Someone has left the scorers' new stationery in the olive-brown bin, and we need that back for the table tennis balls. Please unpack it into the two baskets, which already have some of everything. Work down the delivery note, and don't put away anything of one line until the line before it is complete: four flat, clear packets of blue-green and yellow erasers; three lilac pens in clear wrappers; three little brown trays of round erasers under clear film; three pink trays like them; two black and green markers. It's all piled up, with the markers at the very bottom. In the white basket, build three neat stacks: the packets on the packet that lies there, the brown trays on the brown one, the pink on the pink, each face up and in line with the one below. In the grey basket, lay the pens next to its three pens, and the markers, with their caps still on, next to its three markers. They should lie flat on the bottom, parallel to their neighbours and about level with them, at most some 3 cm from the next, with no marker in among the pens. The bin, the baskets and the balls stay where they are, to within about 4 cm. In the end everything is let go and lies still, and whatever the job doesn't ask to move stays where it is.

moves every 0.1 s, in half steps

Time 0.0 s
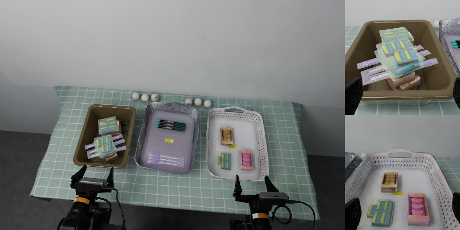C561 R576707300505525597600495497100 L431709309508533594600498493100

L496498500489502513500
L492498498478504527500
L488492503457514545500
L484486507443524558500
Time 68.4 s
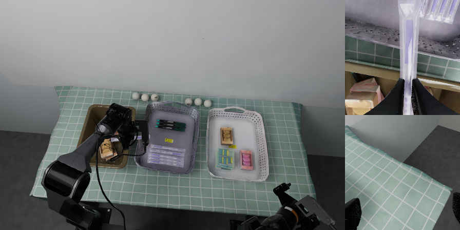C561 R614703282568557546556500417100 L462716342502600508510508401008

L656510520500532498493
L656522520500528498493
L643548519496522500493
L633568516494518500493
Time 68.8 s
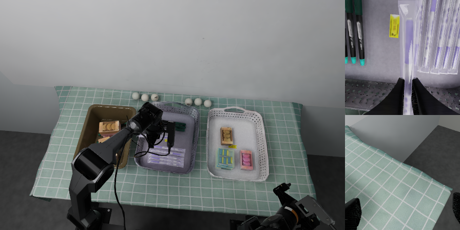C561 R614703282568557546556500417100 L487723346504600508493508401008

L597584510492512504493
L566588506492506504493
L536576506492502504493
L522562507494500502493
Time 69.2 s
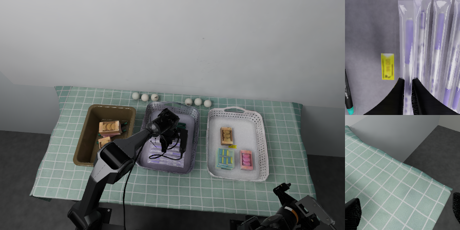C561 R614703282568557546556500417100 L497739346499600501488501401008

L513544509496500500493
L510532507498500500493
L510514507
L510500507
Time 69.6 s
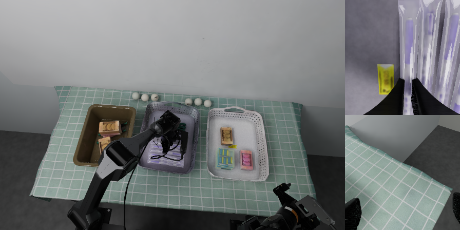C561 R614703282568557546556500417100 L498745346497600499488499401008

L508496505
L506496504
L506496504
L506496504
L506496504
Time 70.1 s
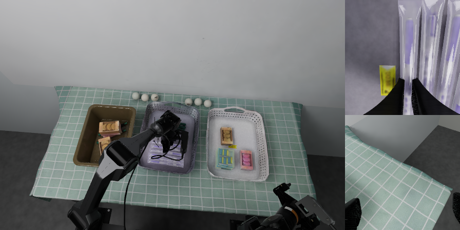C561 R614703282568557546556500417100 L498745347497600499488499401008

L504496502
L502496502
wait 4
L500498500500500500514
L500498500500500500508
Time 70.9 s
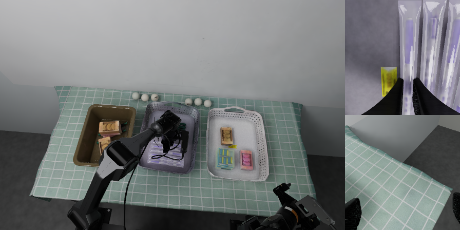C561 R614703282568557546556500417100 L498744347498600500488499401014

hold
hold
hold
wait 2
L494472500502500498500
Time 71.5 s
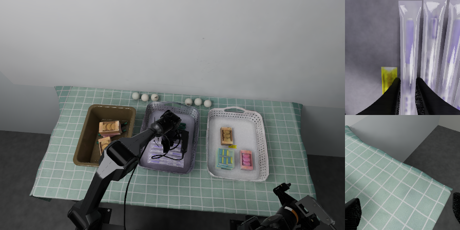C561 R614703282568557546556500417100 L499744347498600500488500401016

L490442503504500496500
L452412507506496496540
L412398507506494496540
L368406510506492500540
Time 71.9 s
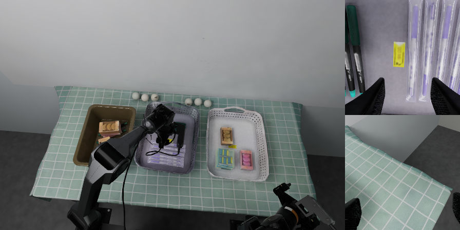C561 R614703282568557546556500417100 L492729350503600506490506401056

L346422511504490502522
L336440512504490502509
L333450514504490504500
L331458514506488504500
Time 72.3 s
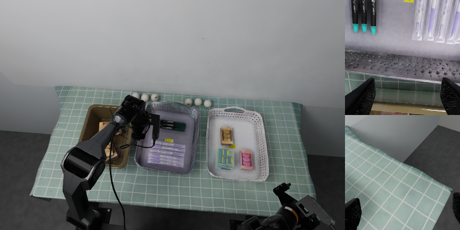C561 R614703282568557546556500417100 L467717353504599511498511401071

L331462514506484504500
L335470514506482506500
L337476516504480506500
L365492512498482506500
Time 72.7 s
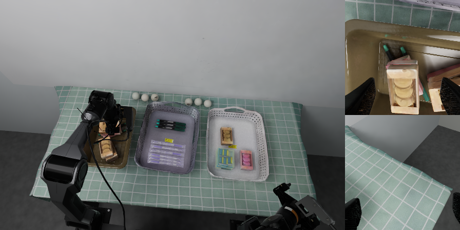C561 R614703282568557546556500417100 L441711357503599516510515402071

L390508507494484506500
L436510500492490506500
L468510496492496504500
L486510493492500504500
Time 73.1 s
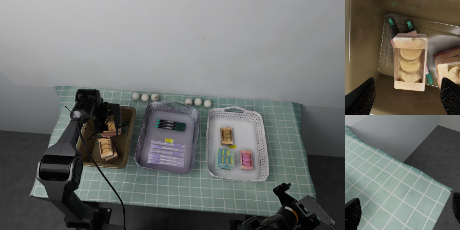C561 R614703282568557546556500417100 L431711359501599516515515402071

L490508493494500504500
L492508493494500504500
L492508493494500504500
L494508492
L496504496
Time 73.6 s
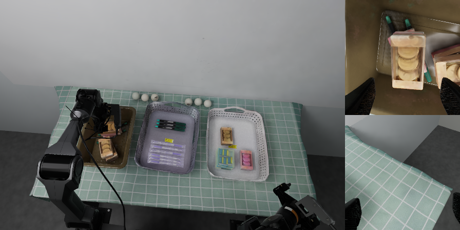C561 R614703282568557546556500417100 L430712358500599514514514402071

L498502498
hold
hold
hold
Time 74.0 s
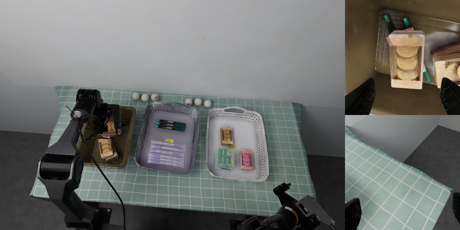C561 R614703282568557546556500417100 L430712358499599513514513402071

L502500500500482496529
L502500500500462494529
L502500500499432488515
L502500500499410486500
